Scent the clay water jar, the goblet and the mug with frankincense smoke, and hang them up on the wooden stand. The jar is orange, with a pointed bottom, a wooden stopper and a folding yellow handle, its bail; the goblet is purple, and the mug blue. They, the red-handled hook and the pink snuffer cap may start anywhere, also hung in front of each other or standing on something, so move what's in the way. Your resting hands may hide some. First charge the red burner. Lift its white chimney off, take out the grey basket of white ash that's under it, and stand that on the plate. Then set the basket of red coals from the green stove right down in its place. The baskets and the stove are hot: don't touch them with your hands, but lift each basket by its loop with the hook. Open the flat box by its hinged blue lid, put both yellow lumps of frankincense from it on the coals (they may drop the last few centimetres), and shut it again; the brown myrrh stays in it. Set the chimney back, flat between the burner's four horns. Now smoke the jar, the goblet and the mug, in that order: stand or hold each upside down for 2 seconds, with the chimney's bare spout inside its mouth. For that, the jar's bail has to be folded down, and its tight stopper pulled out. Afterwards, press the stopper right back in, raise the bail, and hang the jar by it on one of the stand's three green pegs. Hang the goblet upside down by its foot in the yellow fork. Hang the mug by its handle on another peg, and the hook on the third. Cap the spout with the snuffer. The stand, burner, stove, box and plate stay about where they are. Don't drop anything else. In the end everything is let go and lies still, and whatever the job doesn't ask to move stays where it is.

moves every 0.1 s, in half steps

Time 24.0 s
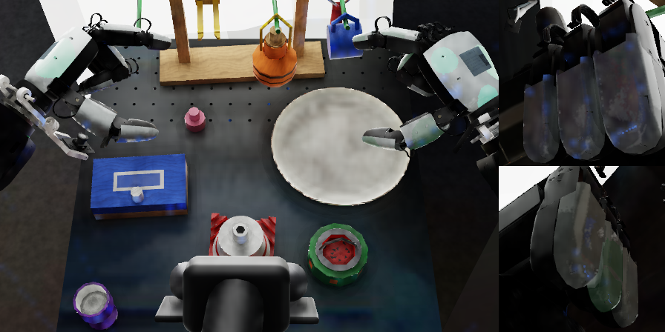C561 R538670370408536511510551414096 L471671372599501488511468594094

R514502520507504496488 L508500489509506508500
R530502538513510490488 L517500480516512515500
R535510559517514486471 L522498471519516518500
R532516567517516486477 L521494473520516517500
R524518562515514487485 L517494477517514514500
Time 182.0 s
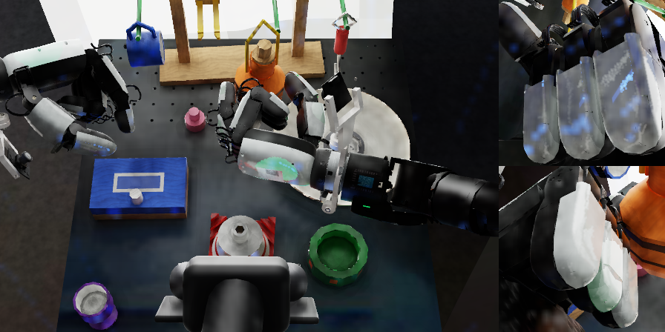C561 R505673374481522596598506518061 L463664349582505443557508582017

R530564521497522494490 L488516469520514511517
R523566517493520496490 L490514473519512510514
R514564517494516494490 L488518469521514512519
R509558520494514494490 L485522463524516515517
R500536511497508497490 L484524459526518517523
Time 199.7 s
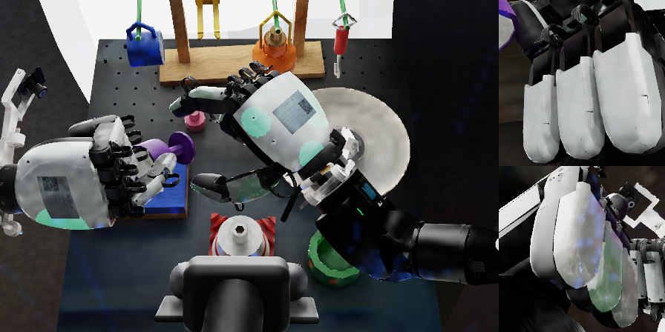C561 R486658343408539502525562426065 L473661340559572535580452464043

R497500497
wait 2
R479508499
R459518496
R449520492
R450520491
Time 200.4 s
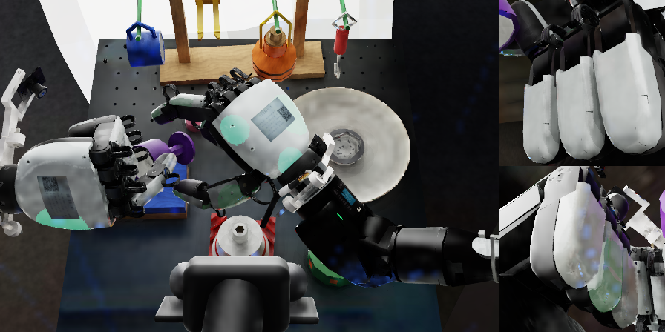C561 R480661342408539502525563426065 L473661340559572535580452464043

R459516494
R462514496
R475508498
R486504497
R496500499500500500466
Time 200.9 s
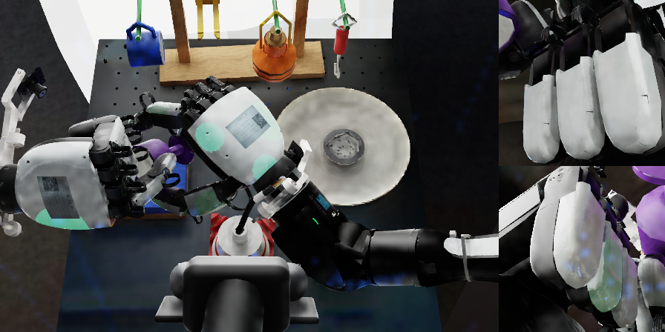C561 R474663341408539501526562426060 L473661340559572535580452464043

R499500501500500500466
R499500501500500500476
R499500501500500500491
R499500501500500500491
R499500501500500500491
R499498501
R500498503
R500500500 L500500500500500500525
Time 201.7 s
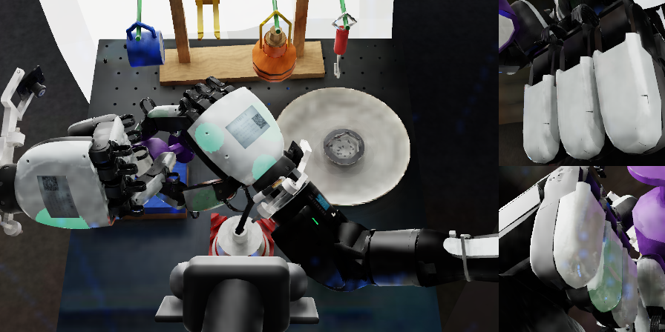C561 R474663341408539501526562426043 L473661341559572535580452464044

L500500500501500499525
L500500500501500499518
L500502500500500500511
L500502503499500501507
L500502503501498501506
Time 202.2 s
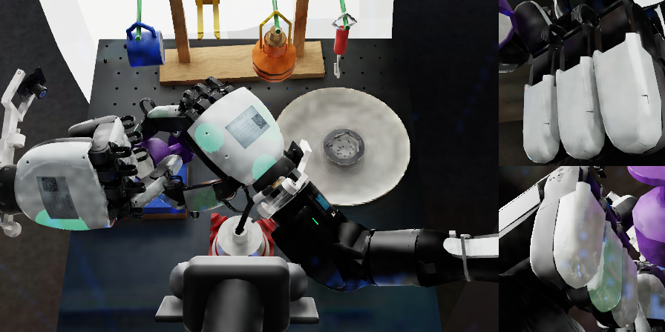C561 R474663341408539500526562426043 L473661340560572535579451464057

L500500503501498501505
L499502501500500500505
L489488495
L480476489
L482480493
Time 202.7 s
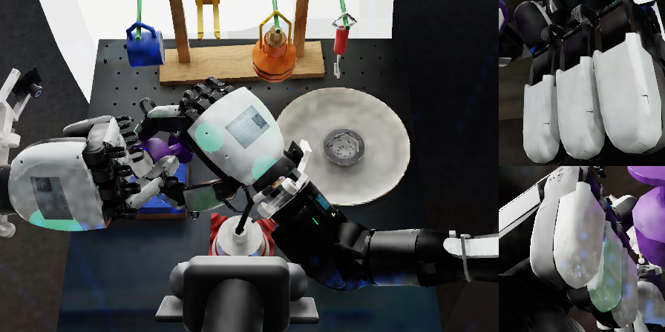C561 R474663341408539500526562426043 L471659339561572534579451463058

L480478495
L483480492
L481478490
L486484495
L487488496
